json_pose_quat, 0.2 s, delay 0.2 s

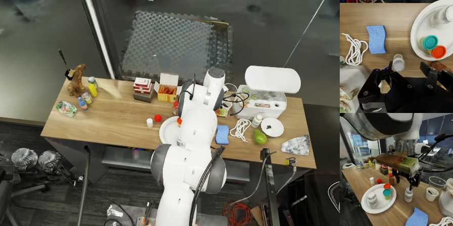R 678 -105 125, 1 -1 -100, 0 100 -1, 74. Camera 5 -3 1198, 52 7 -85, 14 -99 0
{"arm": {"position": [0.678, -0.105, 0.125], "rotation": [0.007, 0.000, 1.000, -0.004], "gripper": 0.074}}

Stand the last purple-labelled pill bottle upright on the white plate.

{"arm": {"position": [0.701, -0.123, 0.111], "rotation": [-0.002, -0.004, 1.000, -0.001]}}
